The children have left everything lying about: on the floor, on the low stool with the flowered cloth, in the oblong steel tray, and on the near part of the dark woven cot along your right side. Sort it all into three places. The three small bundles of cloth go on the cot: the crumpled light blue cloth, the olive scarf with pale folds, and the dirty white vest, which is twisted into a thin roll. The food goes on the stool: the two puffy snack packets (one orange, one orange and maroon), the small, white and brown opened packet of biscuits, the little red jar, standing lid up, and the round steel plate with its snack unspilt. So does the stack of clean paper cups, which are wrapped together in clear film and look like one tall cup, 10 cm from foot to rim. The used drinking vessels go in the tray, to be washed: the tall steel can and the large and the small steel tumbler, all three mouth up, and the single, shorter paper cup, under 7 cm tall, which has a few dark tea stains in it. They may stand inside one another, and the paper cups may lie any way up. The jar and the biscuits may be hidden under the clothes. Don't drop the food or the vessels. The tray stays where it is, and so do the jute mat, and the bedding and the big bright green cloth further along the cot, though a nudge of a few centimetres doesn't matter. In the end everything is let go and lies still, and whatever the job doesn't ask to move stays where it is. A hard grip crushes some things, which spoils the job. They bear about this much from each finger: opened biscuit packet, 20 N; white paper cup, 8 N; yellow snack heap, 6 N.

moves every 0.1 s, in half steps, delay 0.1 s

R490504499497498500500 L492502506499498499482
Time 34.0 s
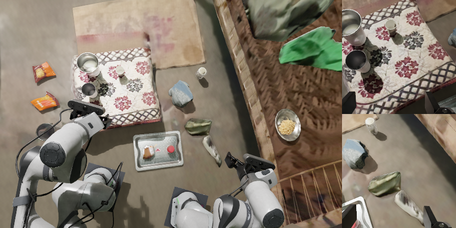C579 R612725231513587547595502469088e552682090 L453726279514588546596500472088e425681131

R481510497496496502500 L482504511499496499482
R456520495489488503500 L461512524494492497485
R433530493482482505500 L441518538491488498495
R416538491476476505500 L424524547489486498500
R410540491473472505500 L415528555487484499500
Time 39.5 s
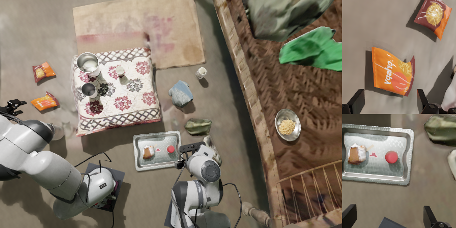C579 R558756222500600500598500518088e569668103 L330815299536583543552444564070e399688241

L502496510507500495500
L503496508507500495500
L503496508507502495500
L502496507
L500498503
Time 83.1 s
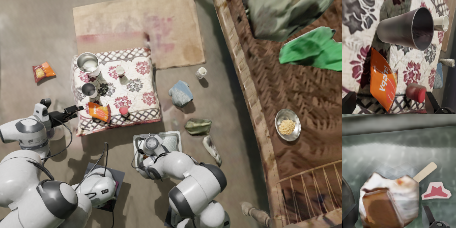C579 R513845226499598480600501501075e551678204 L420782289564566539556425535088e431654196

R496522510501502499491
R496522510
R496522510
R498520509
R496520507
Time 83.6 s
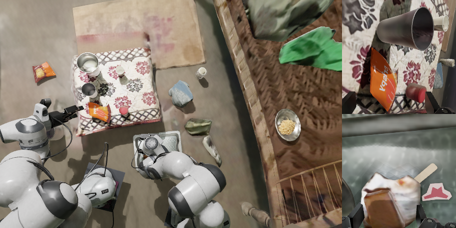C579 R513846227500598480600500501070e550678204 L420782289564566539556425535088e431654196

R496518507
R496518507
R496518507
R496510507
R496502507
R496484507
R496464507
R497440506
R500418503
R504418496
R508426491
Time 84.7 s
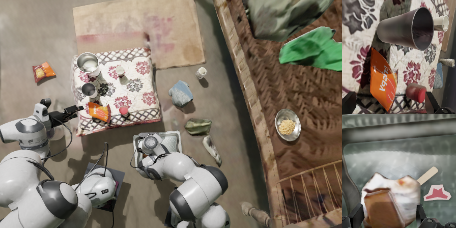C579 R511839230499598482600501501070e552675201 L420782289564566539556425535088e431654196

R512448484
R512466481
R510478480
R509482481
R509484484
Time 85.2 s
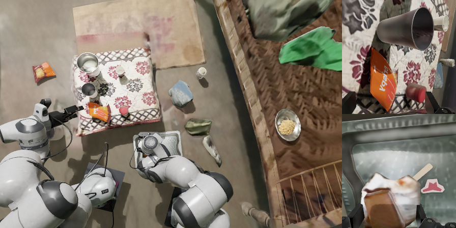C579 R511835229500598482600500501070e553671197 L420782289564566539556425535088e431654196

R508482485
R508484488
R507486493
R504492496
R501496499
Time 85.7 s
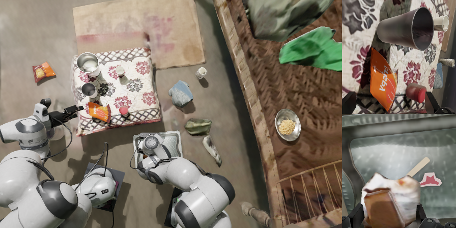C579 R512833228500598481600500500070e554670196 L420782289564566539556425535088e431654196

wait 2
R499504501
R499504501
R499504501
R499504501
R499504501
R499504501
R499504501
R499504501
R499504501
R499504501
R499504501
R499504501
R499504501
R497502503
R499502504
R497500506
R499500504
hold
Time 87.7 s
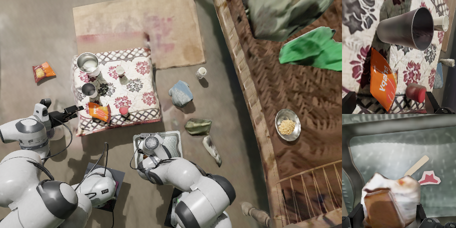C579 R512833227500598480600500500070e554669195 L420782289564566539556425535088e431654196

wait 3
R498494509
R495486514
R490466532
R489446544
R486420560
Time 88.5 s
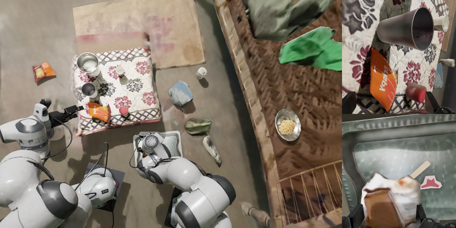C579 R511831232499598481600501500070e555669194 L420782289564566539556425535088e431654196

R482398570
R479386576
R481382577
R482390573
R485400570
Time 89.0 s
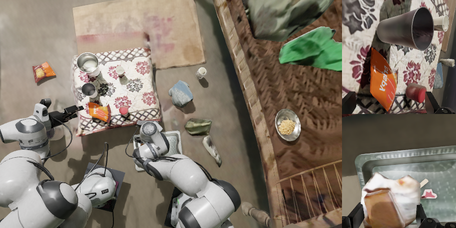C579 R508814248499598482600501500070e557666191 L420782289564566539556425535088e431654196

R486414566
R486426563
R487436564
R487444567
R488454573
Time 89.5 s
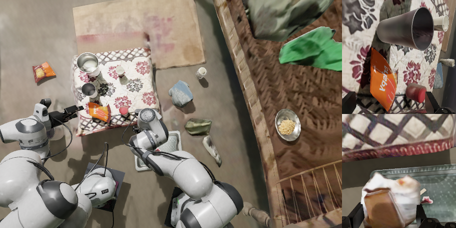C579 R505800261499598482600501500070e558666191 L420782289564566539556425535088e431654196

R489464580
R490474585496498496490
R490482591496496496490
R490490594496496496490
R490496597497496494490
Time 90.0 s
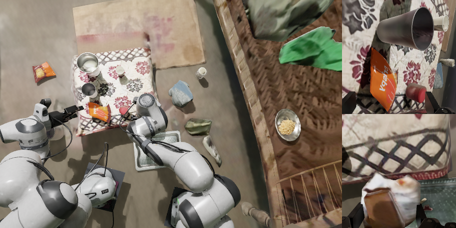C579 R503793276498598481600502500070e558670197 L420782289564566539556425535088e431654196

R489504598497496494490
R489510598498496496490
R489518598498498496490
R487524597498498493490
R487536594498498493490
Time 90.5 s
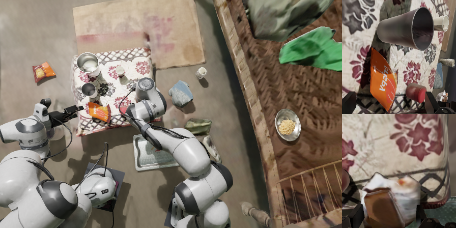C579 R501794293497598481600503501070e556680208 L420782289564566539556425535088e431654196

R487542586498496493490
R490538564500496494490
R492542541501498493490
R498542523501498493490
R501538511500498492490
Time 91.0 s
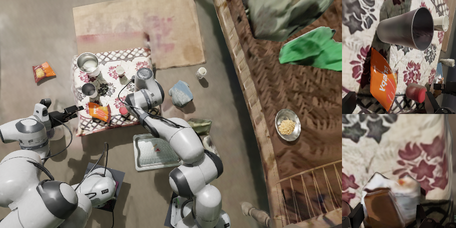C579 R499803303497598480600503501070e553692217 L420782289564566539556425535088e431654196

R502528507501498493490
R502524507501498493490
R502520507503498494490
R503520508504498493490
R503520508504498493490
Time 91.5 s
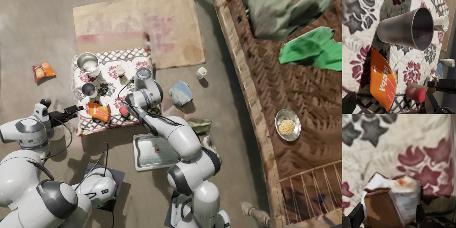C579 R499807303497598478600503501070e552695218 L420782289564566539556425535088e431654196

R502522510504498493490
R500522508505498494490
R500518508505498494490
R500516508505498494490
R500516508505498494490
R500516508505498494516
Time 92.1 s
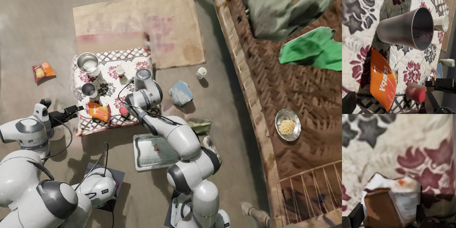C579 R499808303498598478600502502070e552696219 L420782289564566539556425535088e431654196

R500516508505500494516
R500516508504500496515
R502512504503500494506
R502502504
R502496504
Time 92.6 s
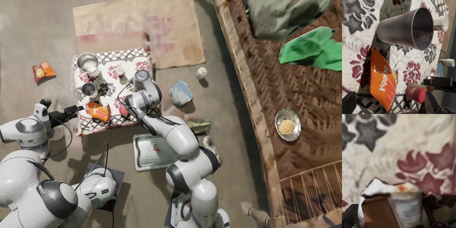C579 R499811304500598480600500503085e551697219 L420782289564566539556425535088e431654196

R500492503
R501494499
R503496497
R503498494
R503498494
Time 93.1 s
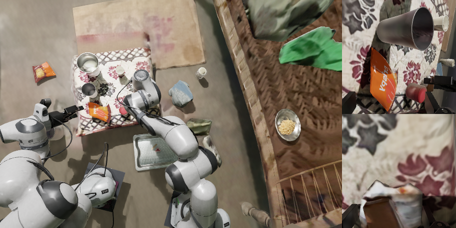C579 R499811305500598481600500502085e550698219 L420782289564566539556425535088e431654196

R503498494
R503498494
R503498494
R501498496
hold
hold
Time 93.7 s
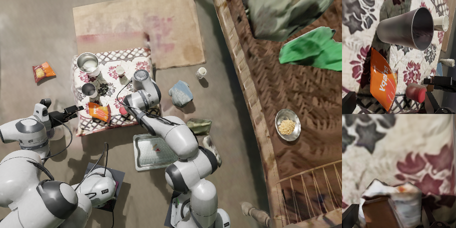C579 R499811304501598480600499502085e550698219 L420782289564566539556425535088e431654196

hold
R501488501 L499494507499500504460
R500478503 L499488513496500507460
R500450508 L497472530487500518460
R499426513 L496458545479502526460
R506406514 L496448558475504534470
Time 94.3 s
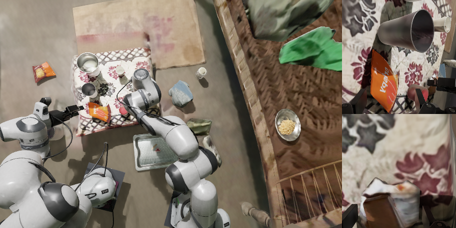C579 R500807306501598480600499502085e550696218 L419780290560572536561430538055e432654194

R510396512 L494446565473504535480
R512416508 L495462555479502526491
R531432499 L495468553477500531500
R551446492 L491472551475500534500
R569452487 L494466557474498541500
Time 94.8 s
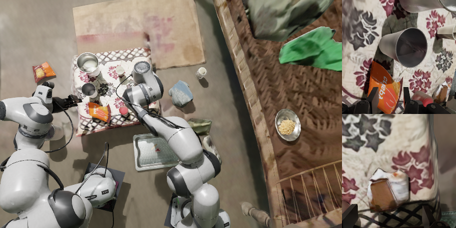C579 R503791308502598481600498501085e553691216 L418771299543587523575451544036e436653191

R581452479497498506500 L496458564475498542500
R585450472497500506500 L497454568476496544500
R583448465497502506500 L497454568478496542500
R580448462497504506500 L498466558479496532500
R579450461497504506500 L499480545481498521500
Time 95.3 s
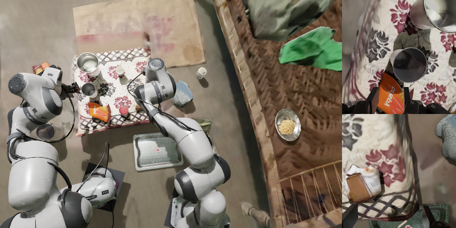C579 R521781308502598481600497497085e559683211 L417760311515598514585480550036e438653193

R577452460497506506500 L498498528483498509500
R577454460497506506500 L496510516486498503500
R578454462496506507500 L499516507486500501500
R578454462496506507500 L502516504487500499500
R576456464497506506500 L503514503490500499500
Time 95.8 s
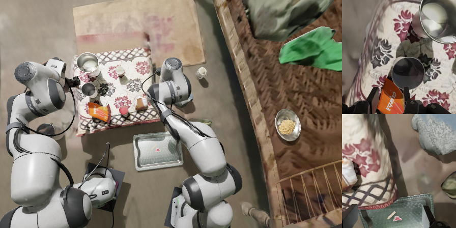C579 R537772305502598480600496491085e565676205 L417759313511599511585485551036e438653197

R575456465497508506500 L503514503490500499500
R572456466497508506500 L502512504492500500500
R572456466499508507500 L503508506494500500500
R572458468499508507500 L502504504
R572458468499508507500
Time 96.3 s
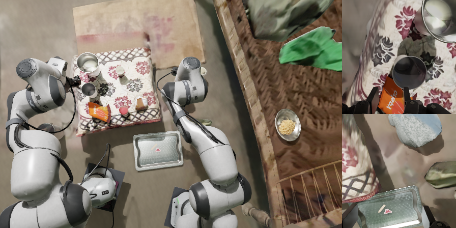C579 R553763301501598478599495483085e570671200 L417761314511599507585487552036e438654199

R572458468499508507500
R571458470500508508500 L498498496
R569458469500508508500 L498498496
R569460469500508508500 L498498496
R569460469502508507500 L498498496
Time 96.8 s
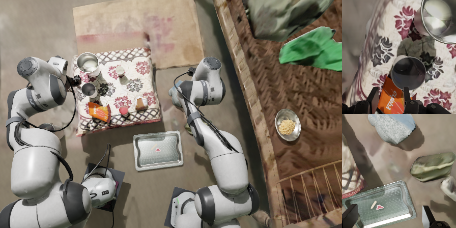C579 R567756298500597478597495476085e573667196 L417761314511599507585487552036e438654200

R568462470502508507500 L500498497
R568462470503508508500
R567462471503508508500 L503498497
R567462471503510508500 L503498497
R567462471503510508500
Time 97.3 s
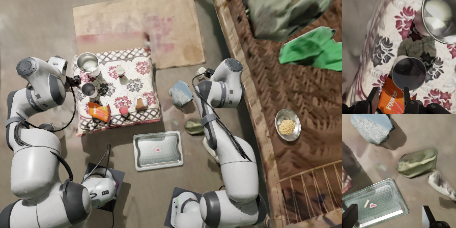C579 R583748295498598478595494468085e576664191 L417760314511599507585487552036e438654200

R567462471505510507500
R567462474505508507500 L501502496
R567462474506508508500 L501502496
R567464474506508508500 L500502497
R567464477507508507500
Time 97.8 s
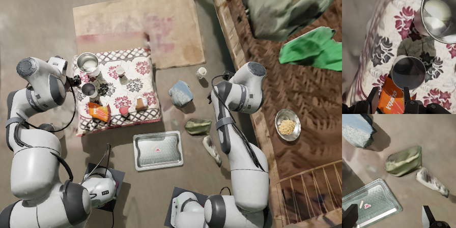C579 R601739290497598480591495459085e580662186 L417760313511599507585487552036e438654199

R567464477507508507500
R566462479507508507500
R566462479509510505500
R567462480509510505500
R567462480509508505500
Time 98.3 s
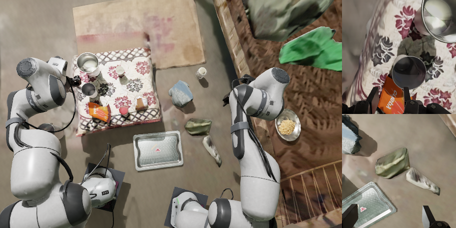C579 R617733284497599484587495450085e582660182 L417760313511599507585487552036e438654199

R567462480509508505500
R567462480509508505500
R568462478510508504500
R570462480510508504500
R568462478510508504500
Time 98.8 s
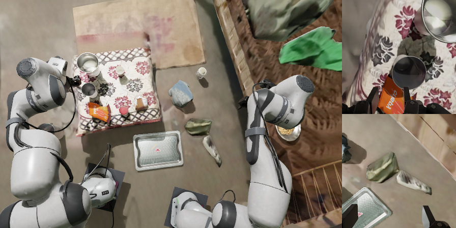C579 R631726279497599487582495443085e584659179 L417760313511599507585487552036e438654199

R568464478510506504500
R568464478510506504500
R568466478510506504500
R570466477511506502500
R570466477511506502500
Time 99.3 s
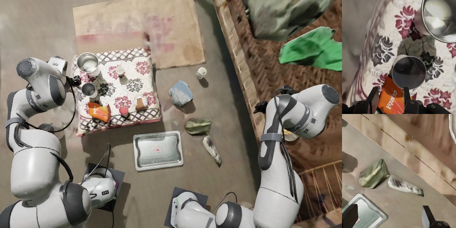C579 R646720273498600491577496437085e587659177 L417760313511599507585487552036e438654199

R568466476511506502500
R568466476510506501500
R568468476509504502500
R568468476509504502500
R571470476509504502500
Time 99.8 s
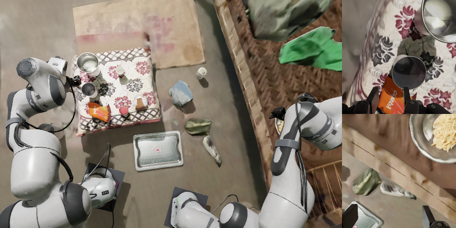C579 R661713265499600494572497431085e589659175 L417760313511599507585487552036e438654199

R574470478509504502500
R574472481509504502500
R570476488507502501500
R557484497506500503500
R548488506506498503500
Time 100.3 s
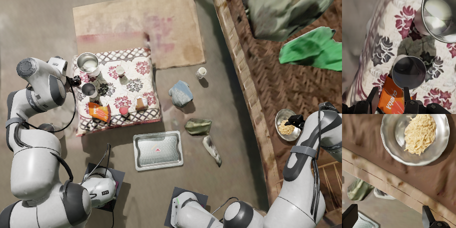C579 R675707256500600497567498426085e593660174 L417760313511599507585487552036e438654199

R542490511506498503500
R537492512506496503500
R535492513504496504500
R529494513504496504500
R526496516503496503500
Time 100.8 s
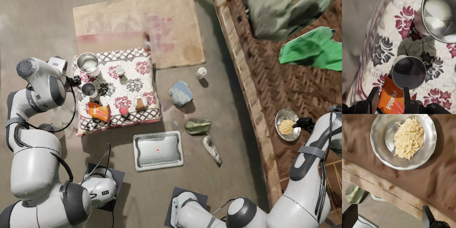C579 R680705255500600498565498424085e595661176 L417760313511599507585486552036e438654199

R523498516504494501500
R522498517504494501500
R523498516506494503500
R522498515504494504500
R518500516504494504500
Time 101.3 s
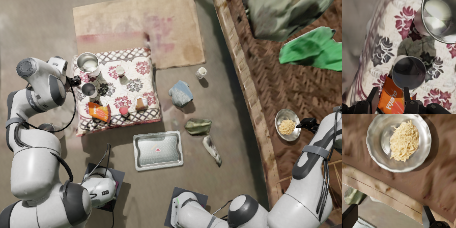C579 R682703254501600498565498424085e597662177 L417760314511599507585486552036e438654199

R514502518504494504500
R509504519504494504500
R508504521506494503500
R508506518504494501500
R508506518504494501500
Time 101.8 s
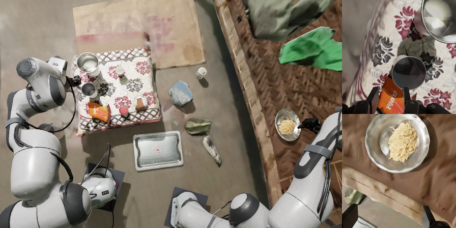C579 R683703254500600498565498424085e598663178 L417760314511599507585486552036e438654199

R508506515504494501500
R508504512
R506502508
R504500504
R503498503
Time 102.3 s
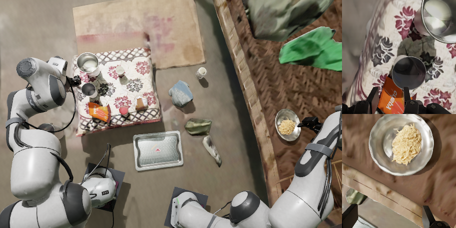C579 R684704256499600499567500425085e599663179 L417760314511599507585486552036e438654199

hold
hold
hold
hold
hold
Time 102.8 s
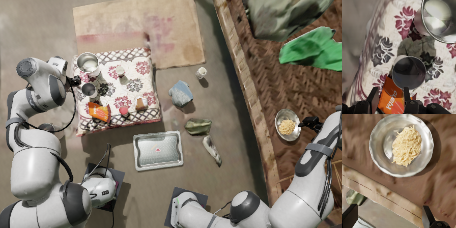C579 R685703256500600500567500425085e599664179 L417761314511599507585486552036e438654200

L500510500
L503518500
L504542501
L506562503
L509580505
L512590505
L513592506
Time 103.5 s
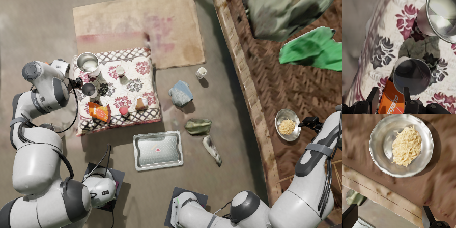C579 R685703256500600500567500425085e599664179 L417770313510599508585487551036e437654203

L515592508
L516582509
L516574509
L515560511
L513550509
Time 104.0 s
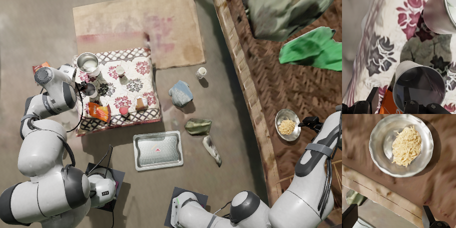C579 R685703256500600500567500425085e599664179 L418785314510599507585488551036e436656211

L512538508
L513530506
L512518505
L512510505
L512506505
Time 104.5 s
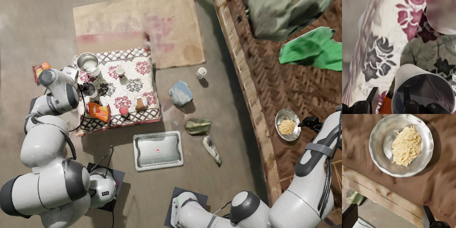C579 R685704256500600500567500425085e599664179 L418790315509599507585488551036e436657215

L512504505
L511504502500498494465
L511504502500498494465
L509504502498500496468
L507504501500500497478
